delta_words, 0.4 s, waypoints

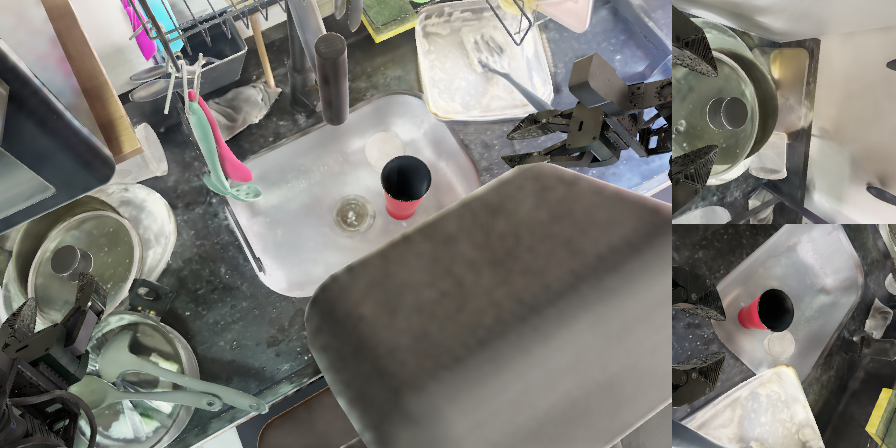R 271 786 387, -58 78 21, 33 0 94, 36. L -366 729 157, -25 59 76, 89 -16 42, 71. Camera 890, 0 95 32, 100 0 0

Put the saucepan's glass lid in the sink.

R right 0 tipaway 0 open 1 L left 15 down 32 away 40 tipaway 0 open 1
